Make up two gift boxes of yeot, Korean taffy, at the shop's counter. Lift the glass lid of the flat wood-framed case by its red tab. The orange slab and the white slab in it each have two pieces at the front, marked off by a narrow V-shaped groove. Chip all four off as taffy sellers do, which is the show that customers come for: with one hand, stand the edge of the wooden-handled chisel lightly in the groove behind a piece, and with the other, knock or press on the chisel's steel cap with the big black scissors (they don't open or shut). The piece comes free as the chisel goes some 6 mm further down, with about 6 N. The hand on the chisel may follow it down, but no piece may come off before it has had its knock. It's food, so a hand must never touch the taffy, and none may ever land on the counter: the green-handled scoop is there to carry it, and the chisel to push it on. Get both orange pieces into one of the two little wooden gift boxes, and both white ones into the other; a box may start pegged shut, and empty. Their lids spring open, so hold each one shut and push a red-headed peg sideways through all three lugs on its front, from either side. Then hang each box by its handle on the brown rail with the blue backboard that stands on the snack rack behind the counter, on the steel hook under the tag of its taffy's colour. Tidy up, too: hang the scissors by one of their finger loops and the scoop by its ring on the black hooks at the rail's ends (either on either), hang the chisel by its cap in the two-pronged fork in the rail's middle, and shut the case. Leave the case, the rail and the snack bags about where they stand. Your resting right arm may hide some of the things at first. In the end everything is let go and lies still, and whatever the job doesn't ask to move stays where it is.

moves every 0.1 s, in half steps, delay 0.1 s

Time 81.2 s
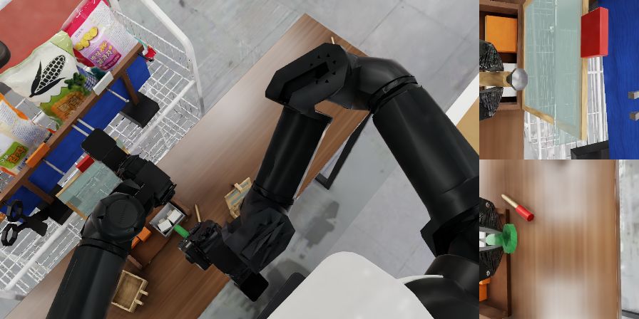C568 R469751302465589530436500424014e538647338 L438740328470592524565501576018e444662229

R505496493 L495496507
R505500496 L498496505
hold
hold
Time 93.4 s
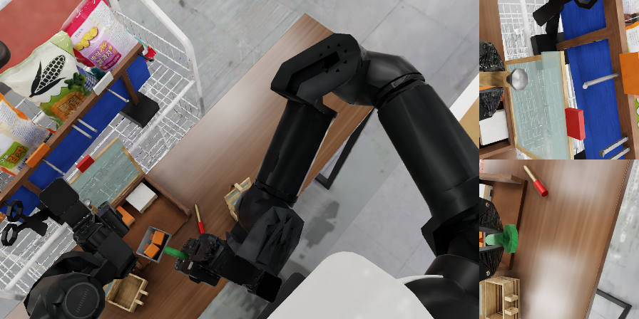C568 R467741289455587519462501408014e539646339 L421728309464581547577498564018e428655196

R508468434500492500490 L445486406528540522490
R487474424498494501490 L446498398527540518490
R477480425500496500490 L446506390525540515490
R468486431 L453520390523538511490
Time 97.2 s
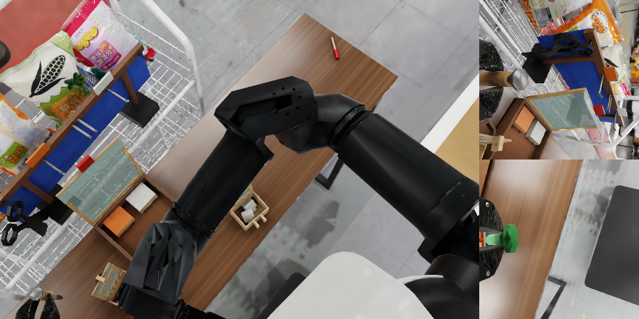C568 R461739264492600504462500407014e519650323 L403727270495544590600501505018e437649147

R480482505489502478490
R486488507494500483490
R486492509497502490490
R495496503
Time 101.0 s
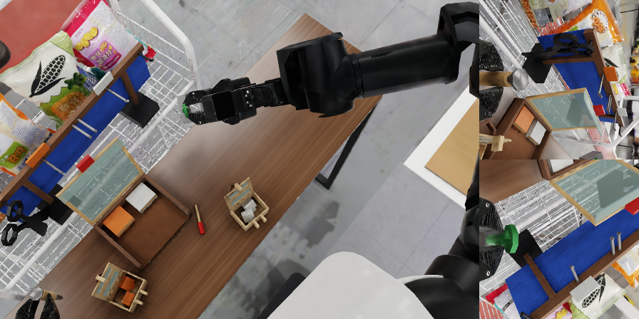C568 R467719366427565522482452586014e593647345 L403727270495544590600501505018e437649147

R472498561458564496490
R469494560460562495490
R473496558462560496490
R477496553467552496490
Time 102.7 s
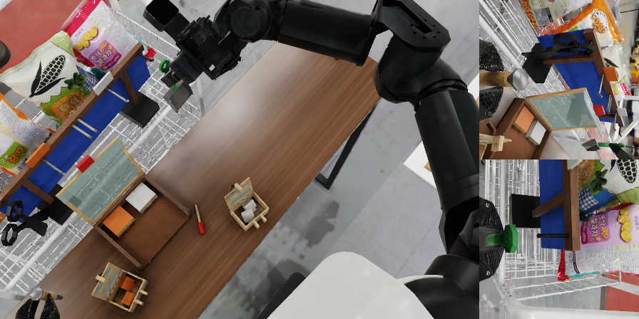C568 R457720388456585529557501582014e560649346 L403727270495544590600501505018e437649147

R470506517
R473504518502498499490
R479506517
R483510515504500503490
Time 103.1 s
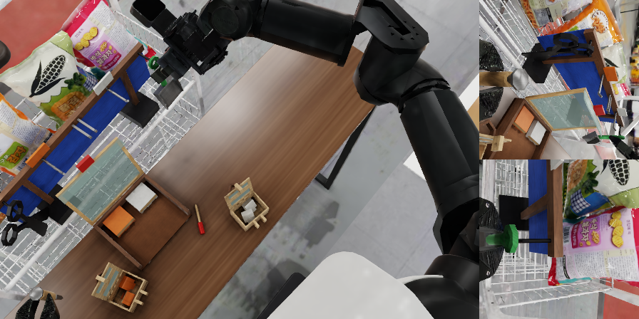C568 R451721391456585529555501583014e552648344 L403727270495544590600501505018e437649147

R482510513505500506490
R488510508504500505490
R492510502503500505490
R489506505504500509490
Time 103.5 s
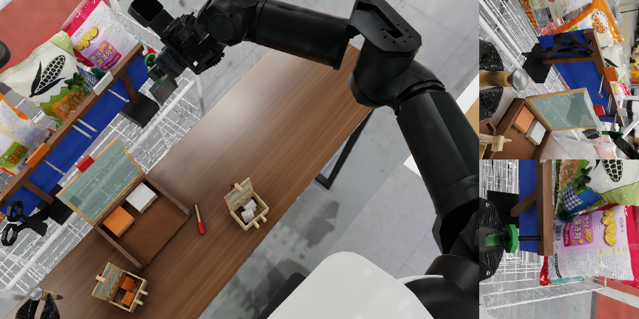C568 R448723393453582531556500583014e551649344 L403727270495544590600501505018e437649147

R489506505507500510490
R491506504506500508490
R488504503505498506490
R489502505505498506490
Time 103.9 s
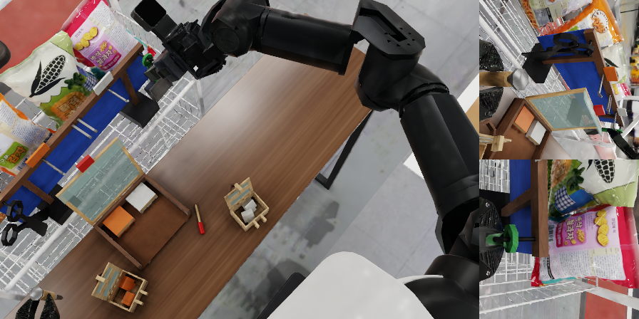C568 R446724395448578535556500583014e554652344 L403727270495544590600501505018e437649147

R495502503
R499504498
hold
hold
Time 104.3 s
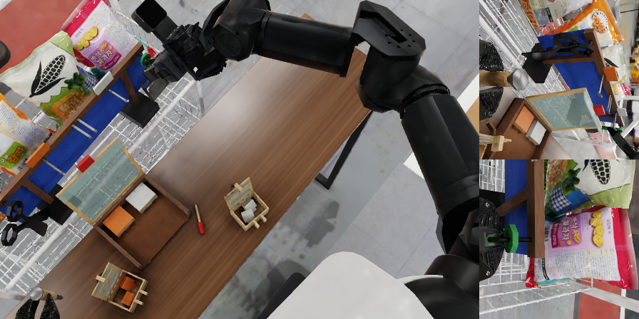C568 R445724395446576536555500583014e554653344 L403727270495544590600501505018e437649147

hold
R500502500500500500533
R500500500500500500533
R500500500500500500529
R500502500500500500512
hold
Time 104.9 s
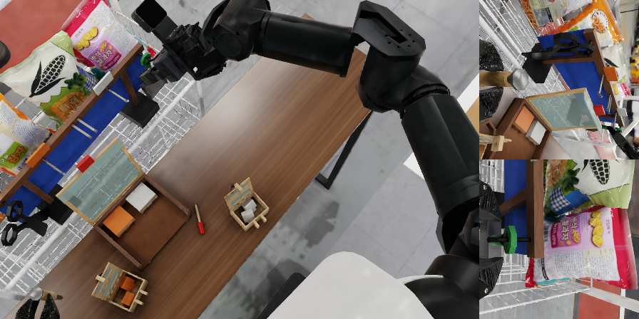C568 R445724395446576536555500583044e554653344 L403727270495544590600501505018e437649147

hold
hold
hold
R511500490
R521496483
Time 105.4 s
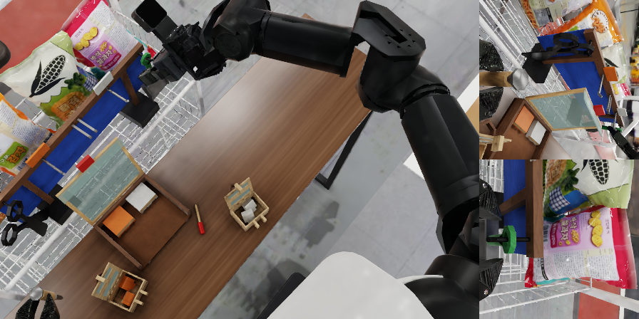C568 R445724395446576536555500583045e556653344 L403727270495544590600501505018e437649147

R541492460
R552486441
R541486411503498505507
R523484393504498509507
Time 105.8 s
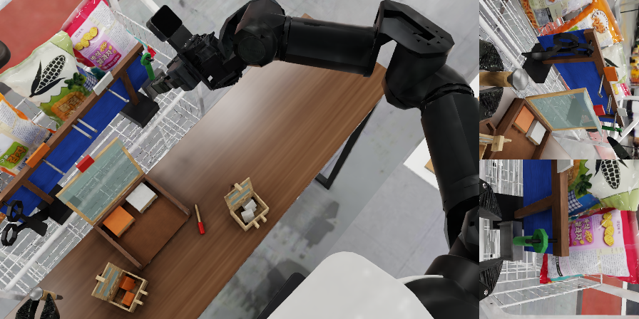C568 R454722388446576538557499582046e566654345 L403727270495544590600501505018e437649147

R501486366505496511505
R488482361507498514500
R468480357507496514500e501520493
R461482365507498514500e479522493
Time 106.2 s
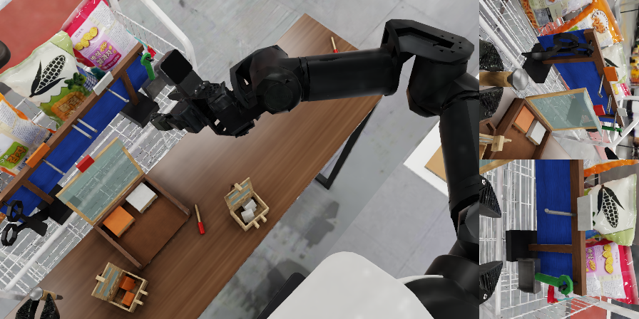C568 R454718364440569542557500582052e575659344 L403727270495544590600501505018e437649147

R442480372510498515500
R431482376510496515500
R421486396507498514500
R415486417507500514500
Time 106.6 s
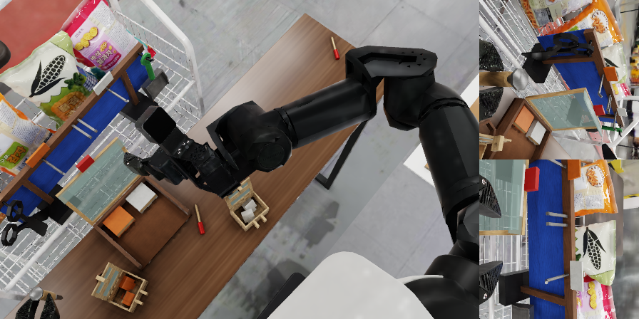C568 R441713340433558546557500582052e565665341 L403727270495544590600501505018e437649147

R424490446507500510500e422514473
R436494460505500506500e434504479
R458492483504502505500
R473496486504500503500
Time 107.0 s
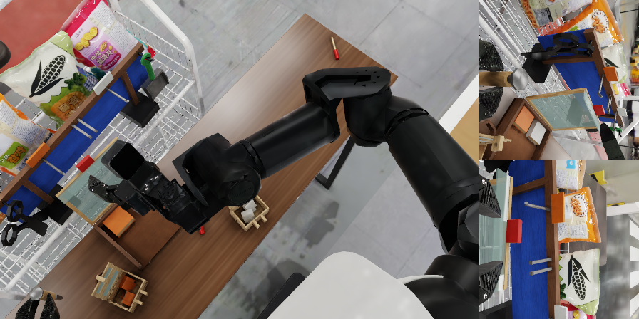C568 R427711329429551548556501583052e551669336 L403727270495544590600501505018e437649147

R490500498
R496500500
hold
hold
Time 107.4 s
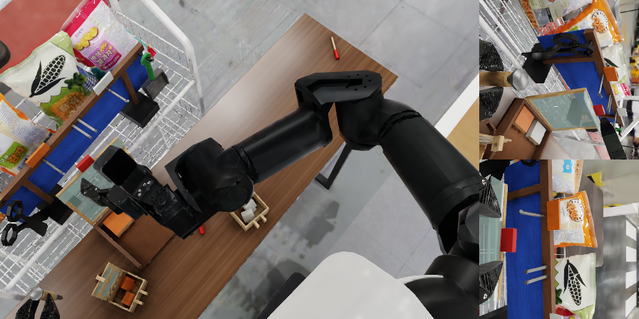C568 R424710328428550549557500582052e548670335 L403727270495544590600501505018e437649147

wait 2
R493506504
R486510509500502500500
R477518518500506500500
R470522521500508500500
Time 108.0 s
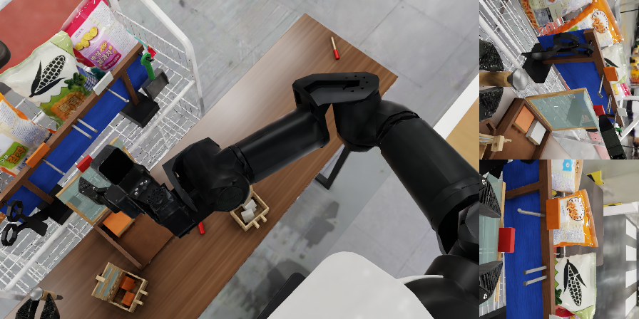C568 R422712330429550550557500582052e546670334 L403727270495544590600501505018e437649147

R477522518500506500500
R485516514
R495510507500502500477
R499504503500502500477
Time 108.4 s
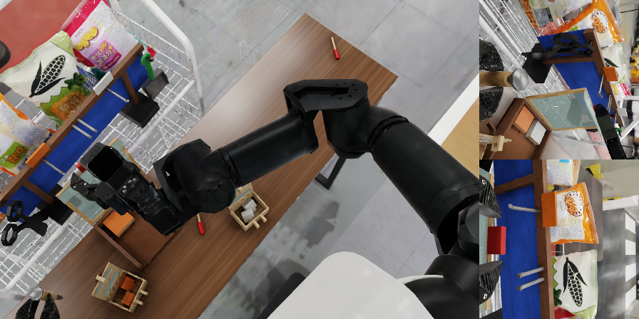C568 R418715333430549552560500580049e543671331 L403727270495544590600501505018e437649147

R502502499500500500482
R502502499500500500493
R501502497500500500495
R502502499500500500495
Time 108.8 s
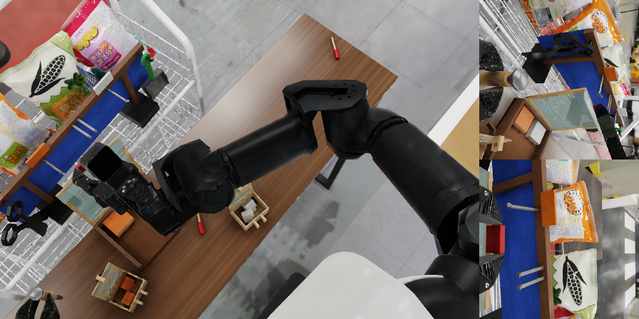C568 R418715333431549553560500580034e542671331 L403727270495544590600501505018e437649147

R502502499500500500495
R511500490500500500505
R522498481
R539498465
R551498455
R560504446
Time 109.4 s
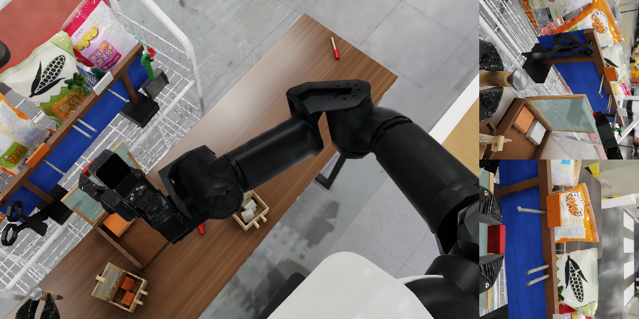C568 R423713329431549553561500579034e545672332 L403727270495544590600501505018e437649147

R564510444
R565522442
R567532441496498497500e527514500
R569546440491498491500e524512499
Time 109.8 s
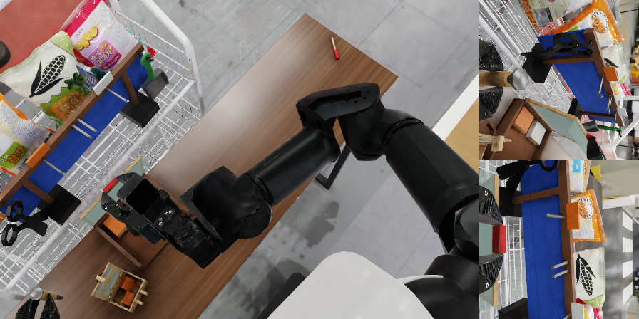C568 R435715319431548553561500579034e552676332 L403727270495544590600501505018e437649147

R567554441490498485500
R561566443486498480500
R559574447482498477500
R551582455482498477500
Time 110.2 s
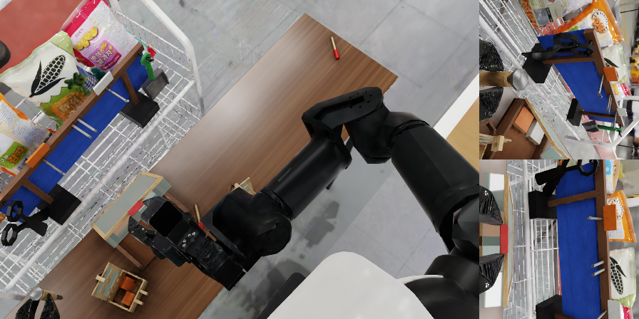C568 R447725309436558549561500579034e555678331 L403727270495544590600501505018e437649147

R545586460482500477500
R534582470487500482516
R525576479491500486516
R516554488493500490514
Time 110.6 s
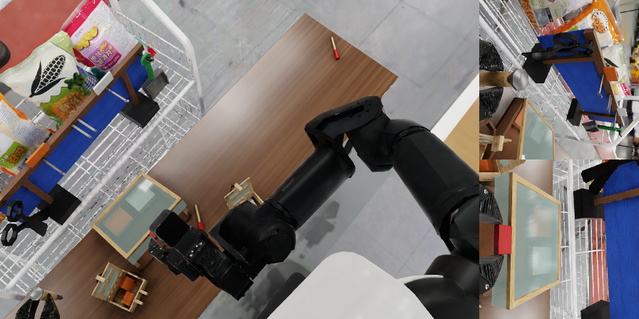C568 R455740302444571542560500580040e557682329 L403727270495544590600501505018e437649147

R512536492495500494506e496498500
R504514498e495494503
R502506499
hold
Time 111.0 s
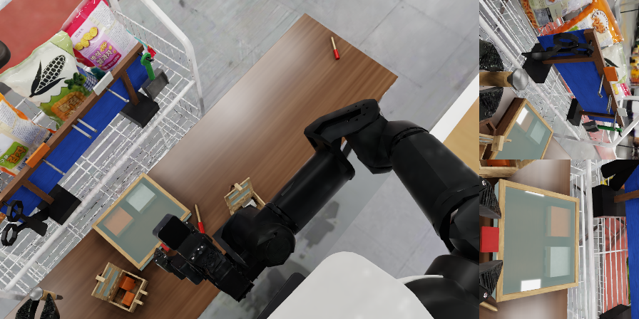C568 R457747300447575540560500580050e557682329 L403727270495544590600501505018e437649147

hold
hold
R500488500 L504498513498496501490
R503474501 L507496528497494499490
R512446512499500498500 L523488565499488498490
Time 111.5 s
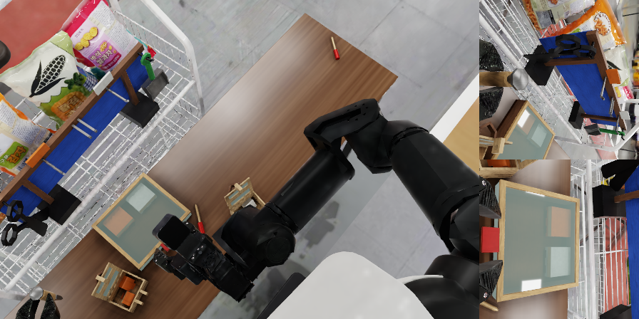C568 R457746300447575540560500580050e557681330 L403728270493545589600501507018e437650148

R523428524498500496500 L529480595502482499490
R544422545495498494500 L549476623502480499490
R567430559490496489500 L549476636502478499490
R583448575487504486500e580408559 L557472644504478498490
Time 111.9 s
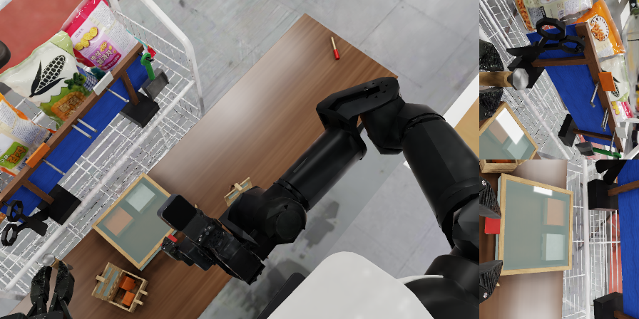C568 R465734306451579536559500580050e563673336 L407727288479547586597501523018e433654157

R590462574487510486500e585408546 L554474643502476499490
R591490573489518486500 L556474642502476499490e503570625
R590510565489522486500 L555474645504476500490e519574635
R576516554490522489500 L551478637505476497490
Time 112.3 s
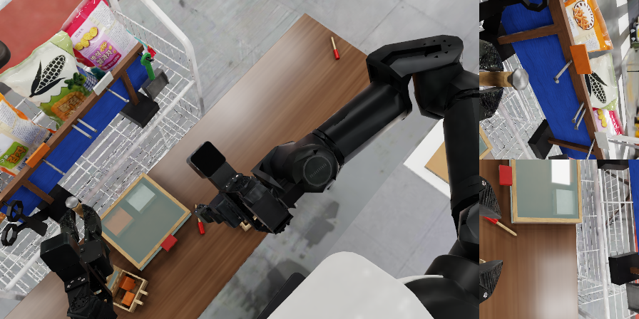C568 R483730320463587532567501575050e579659344 L416722316462546580591502541018e432665180

R560514546491520491500 L552486628503478496490
R539510525493514495500e526474503 L541484607502482499490
R523504520496510497500e513476505 L535484590503486501490
R512500510 L520488559503490501490e536520565
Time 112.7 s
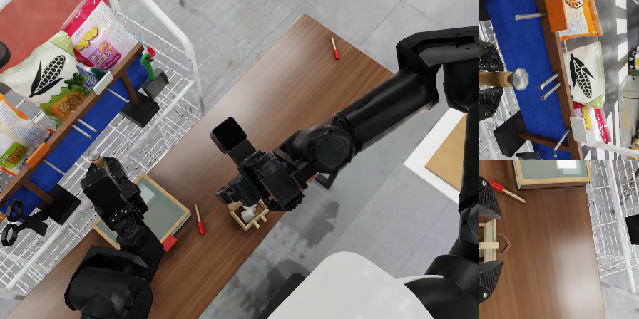C568 R494733328472591531575501566050e588654345 L424720338451546574584501555018e438674205

R504500505 L513490540503494501490e529516541
L503498516
L503502505
hold
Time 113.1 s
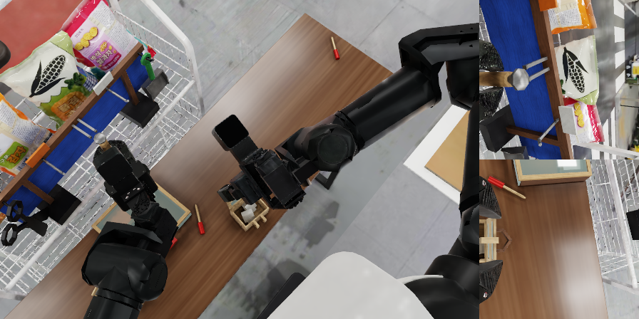C568 R495733329473591531576501565050e588653345 L426719345448544573581500558018e443676213

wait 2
R496512506498500496500 L495500504
R492524511496500495500 L489502510498498501490
R490542512494500492500 L483502515
R494554510491502491500 L480496519
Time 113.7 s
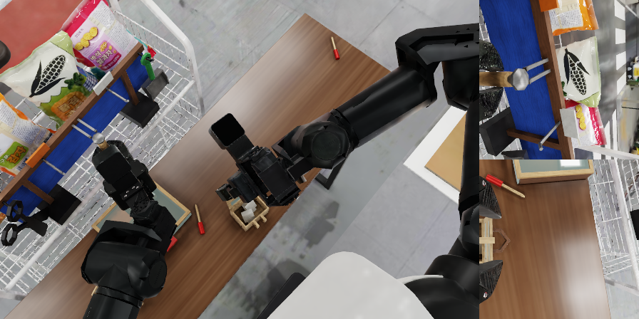C568 R494736330475593528576501565050e587654345 L425720346447545572581501559018e443676214

R507544492498502496500 L477494518
R526528476505500502500 L480494514
R534518457512498510500e522510494 L489494510
R535514458519500515500e524516490 L495496504
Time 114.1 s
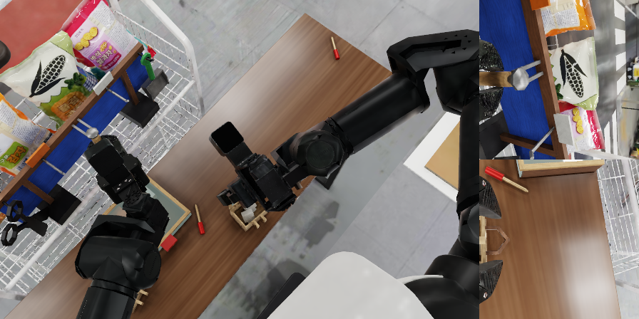C568 R495743329474592531577500564050e586657344 L421720348447545572581501559018e444675216

R534522457522498518500 L498496501
R532528460522498518500 L498496501
R525524470512498510500 L498496501
R518526478508498507500 L498496501
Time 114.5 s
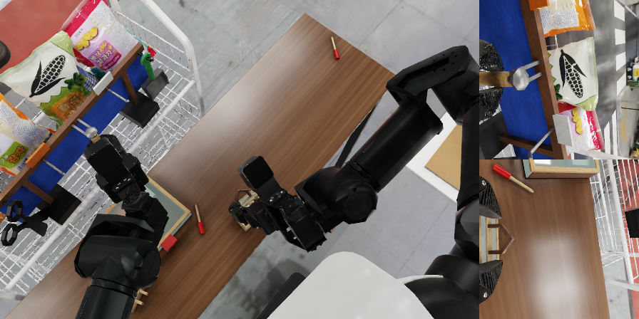C568 R500746323463581545576500565050e590663341 L421720349447545572581501559018e444675217

R507520492512500512500 L498496501
R515530486511500508500 L498496501
R511522490509500505500
R508518494505500502500
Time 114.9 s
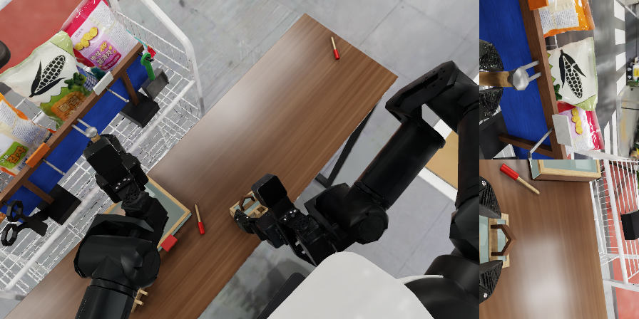C568 R501749321456574551576501565050e590668339 L421720349447545572581501559018e444675217

R505516496504500503500
R505516497504502505500
R505516496
R505512496
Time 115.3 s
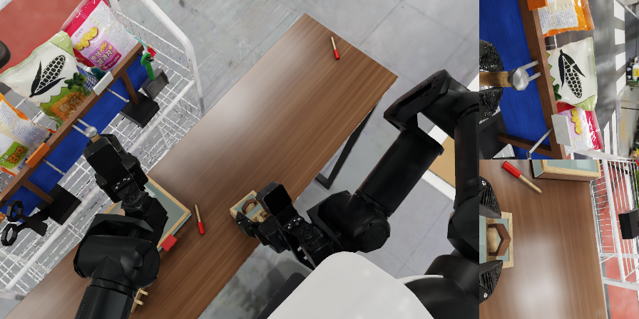C568 R502751320454571553576501565050e590671337 L421719349447545572581501559018e444675217

R502504499
hold
hold
R501500497502500499460
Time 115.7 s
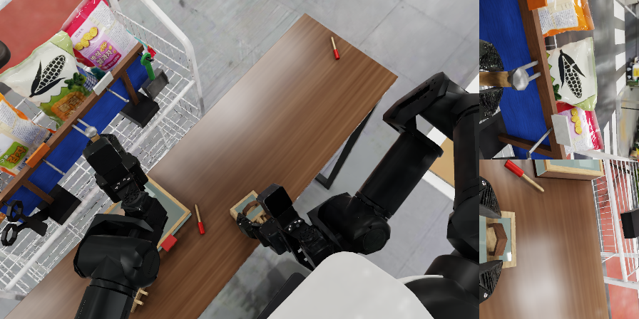C568 R502752320454571553576501564050e590672337 L421719349447545572581501559018e444675217

R503498496502500499460
R503500496500498500460
R503500496500498500464
R502500499500496500464
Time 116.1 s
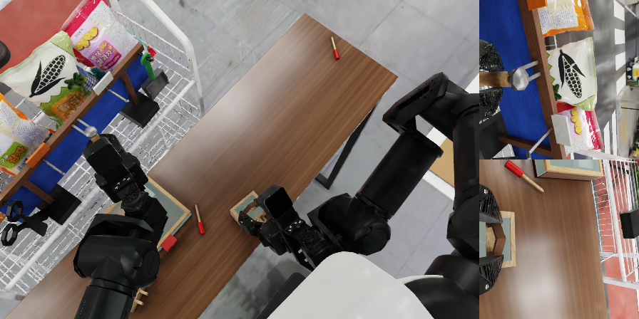C568 R502752320454571554576500564037e590672337 L421719349447545572581501559018e444675217

R501500497499492498464
R502500499499480498490
R500500500500472500490
R504500503502474499490
